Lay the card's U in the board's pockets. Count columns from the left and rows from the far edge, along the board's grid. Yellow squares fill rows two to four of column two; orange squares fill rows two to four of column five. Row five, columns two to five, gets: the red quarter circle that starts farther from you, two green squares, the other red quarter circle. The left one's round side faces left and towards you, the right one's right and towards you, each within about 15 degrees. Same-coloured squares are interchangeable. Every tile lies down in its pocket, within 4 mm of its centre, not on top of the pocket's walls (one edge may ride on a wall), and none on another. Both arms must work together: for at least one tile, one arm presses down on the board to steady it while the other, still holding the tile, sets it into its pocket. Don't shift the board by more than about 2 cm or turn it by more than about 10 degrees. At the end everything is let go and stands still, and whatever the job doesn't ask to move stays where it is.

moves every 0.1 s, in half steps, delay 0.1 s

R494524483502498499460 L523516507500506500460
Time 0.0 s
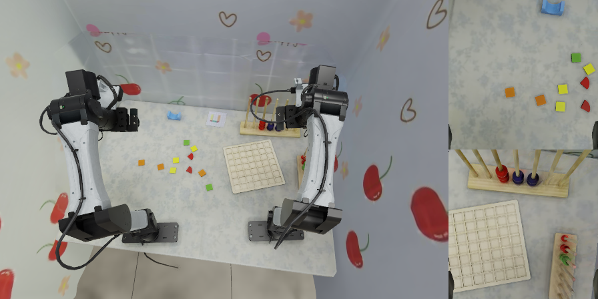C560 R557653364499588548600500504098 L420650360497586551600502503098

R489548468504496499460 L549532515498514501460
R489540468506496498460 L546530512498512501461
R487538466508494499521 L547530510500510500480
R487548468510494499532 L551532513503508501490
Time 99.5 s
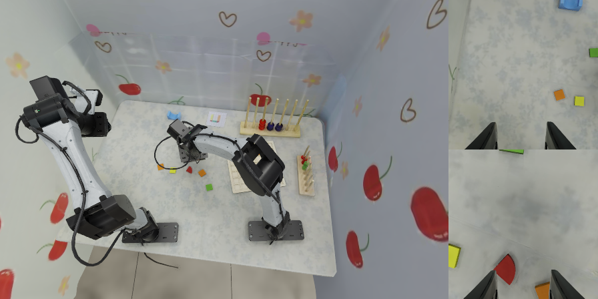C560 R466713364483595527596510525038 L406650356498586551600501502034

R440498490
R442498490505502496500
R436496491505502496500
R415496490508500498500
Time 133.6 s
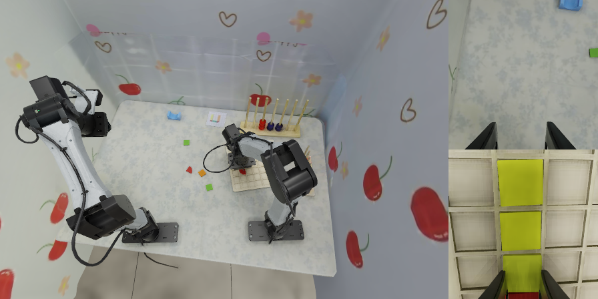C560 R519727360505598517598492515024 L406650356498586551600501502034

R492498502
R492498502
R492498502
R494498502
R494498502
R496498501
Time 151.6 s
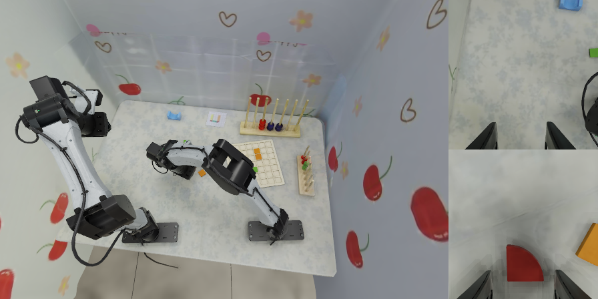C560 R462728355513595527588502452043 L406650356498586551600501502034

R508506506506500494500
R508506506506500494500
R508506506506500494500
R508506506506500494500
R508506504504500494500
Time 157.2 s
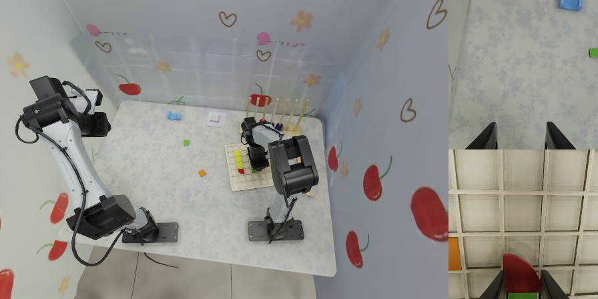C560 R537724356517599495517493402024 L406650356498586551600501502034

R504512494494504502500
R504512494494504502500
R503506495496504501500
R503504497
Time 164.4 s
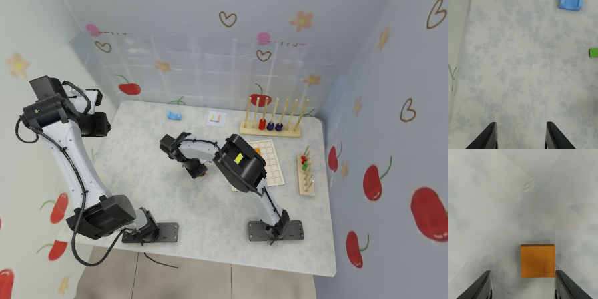C560 R474725354515598516555505417044 L406650356498586551600501502034

R510526484495496491500
R510524484495496491500
R510522484495496491500
R508520487496496493500
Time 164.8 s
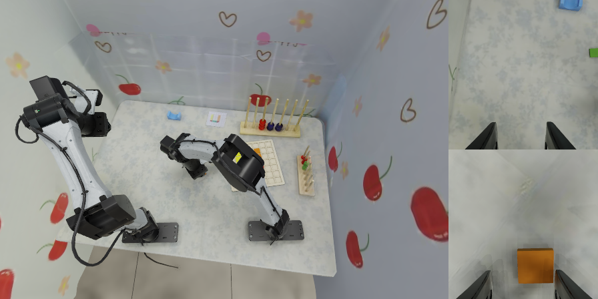C560 R475727354516598515555504417044 L406650356498586551600501502034

R506516487496496493500
R506514487496496495500
R506514487496496495500
R506512487498496494500
R506512487498498494500
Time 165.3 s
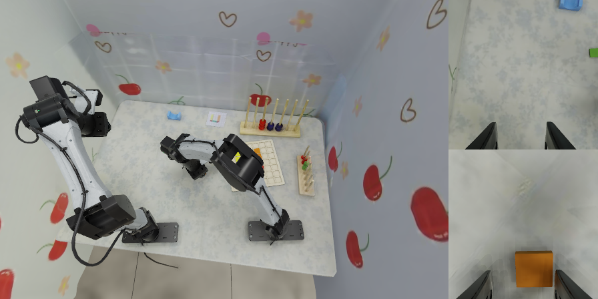C560 R475727353517597514556503417044 L406650356498586551600501502034

R507510489
R506506494
R504502499
hold
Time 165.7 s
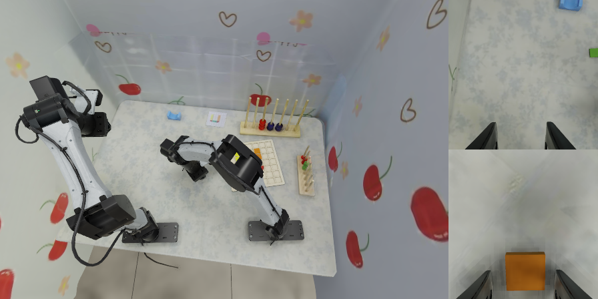C560 R476729352519597514557501418044 L406650356498586551600501502034

hold
hold
R500500500500500500474
R500500500500500500474
R500500500500500500487
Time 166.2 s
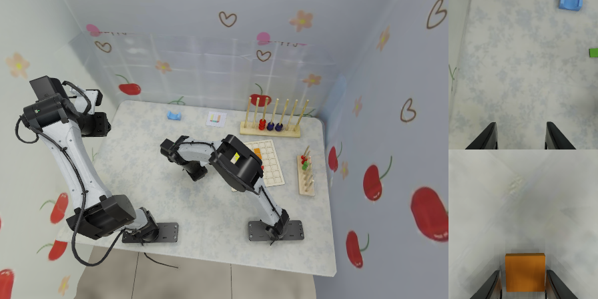C560 R476729352519597514557501418028 L406650356498586551600501502034

R500500500500500500495
R500500500500500500495
R500500500500500500495
R494478502502500506505
R487456506506500513500
R499430511504484513500
R513406513502468512500
R539404515499460511500
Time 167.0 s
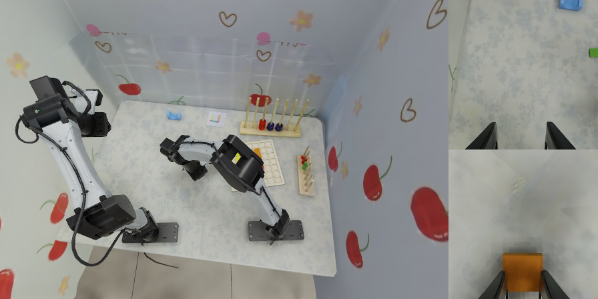C560 R476726352517597515560502420024 L406650356498586551600501502034

R561422520496458508500
R574442520493462504500
R577460517492460502500
R578470512493458504500
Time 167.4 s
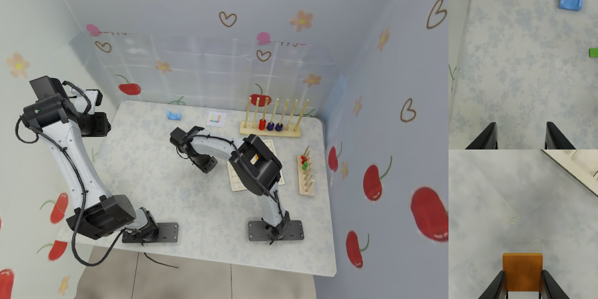C560 R485716355514598516573501431024 L406650356498586551600501502034

R578476512494458506500
R575478517496458508500
R575478517496456506500
R573478516496456506500
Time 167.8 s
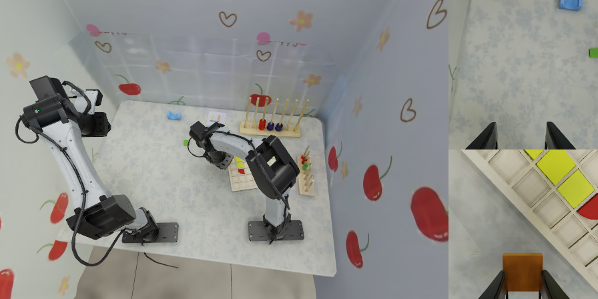C560 R500715357513598514583497445024 L406650356498586551600501502034

R573480516496456506500
R573480516497456505500
R571482517497456505500
R571482517497454505500
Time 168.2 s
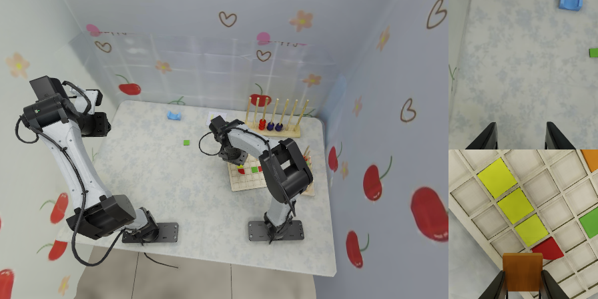C560 R514715359512599512592493461024 L406650356498586551600501502034

R573482518499454504500
R571482517500454506500
R569494517499454504500
R566504516501452504500
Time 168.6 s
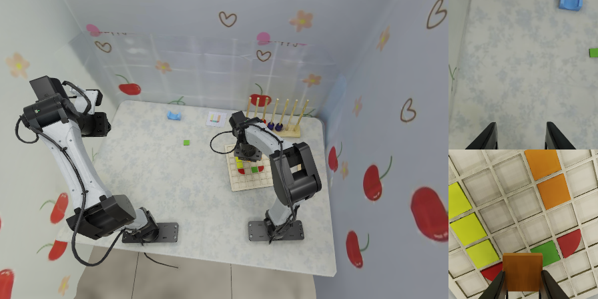C560 R528715361511599510597491478024 L406650356498586551600501502034

R563512513499454504500
R539502508501466504500
R520508508502466506500
R509516510504466505500
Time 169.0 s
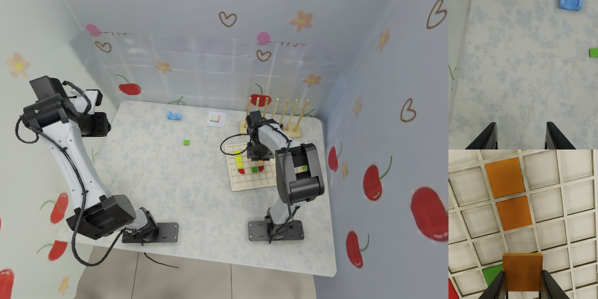C560 R538718363511599510599489496024 L406650356498586551600501502034

R513522506501468504500
R509522503499472504500
R504514501499480504500
R501514497496488506500
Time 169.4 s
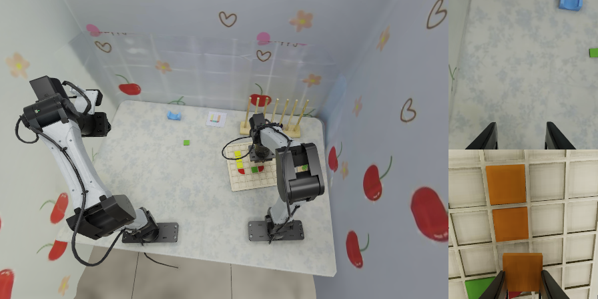C560 R540722364511599512599488510024 L406650356498586551600501502034

R499512498496494506500
R497514499494498506500
R498508501496500508500
R498506501498500507500
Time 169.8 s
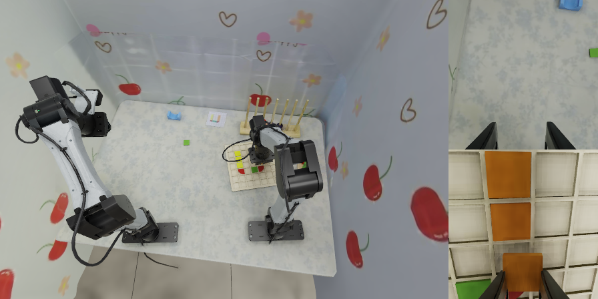C560 R541725362511599508598488514024 L406650356498586551600501502034

R496506501498500507500
R496508501498500507500
R496508499496502508500
R496502501499502509500
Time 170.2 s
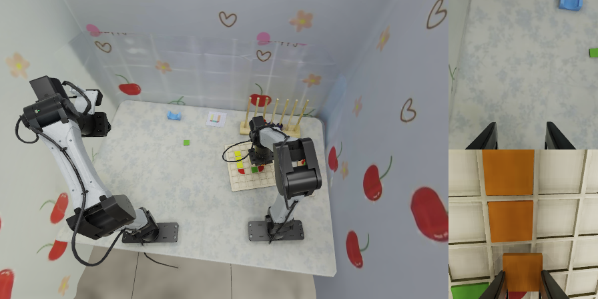C560 R541727362512599506598488515024 L406650356498586551600501502034

R497500503501502508500
R495498504501502508500
R495498504501502508500
R495498504501502508500
R495498504501502508500
R497498505502502506500
R497498505
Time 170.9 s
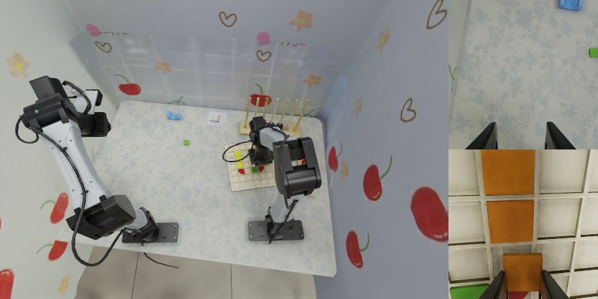C560 R541727362511599505598488515024 L406650356498586551600501502034

R497498503
R497498505
R497498503
R497498503
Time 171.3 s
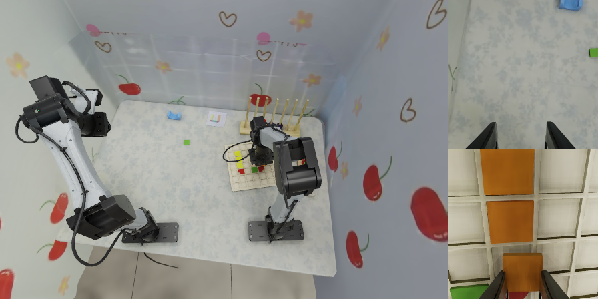C560 R541727362510599505598489514024 L406650356498586551600501502034

R497498503
R492498507503500503500
R488498508506500504500
R483498512506500504500
R482498508505500503500
R486498502
